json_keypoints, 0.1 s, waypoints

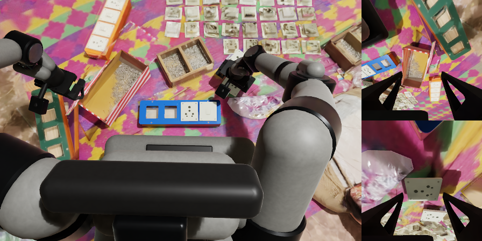R 445 -202 39, 5 -4 -100, 58 82 0, 89. L 314 347 240, 0 0 -100, 35 94 0, 89. Camera -10 -31 986, 30 3 -95, 2 -100 -3
{"right": {"points": [438.9, -197.8, 158.3, 413.5, -246.5, 38.6, 476.4, -157.8, 38.5]}, "left": {"points": [313.8, 346.7, 360.1, 332.9, 397.7, 240.2, 294.8, 295.8, 240.1]}}

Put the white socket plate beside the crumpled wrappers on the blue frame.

{"right": {"points": [438.0, -196.1, 145.9, 411.7, -244.7, 26.2, 475.4, -155.6, 26.1]}, "left": {"points": [313.9, 347.0, 360.2, 333.1, 398.1, 240.0, 294.8, 294.9, 240.4]}}
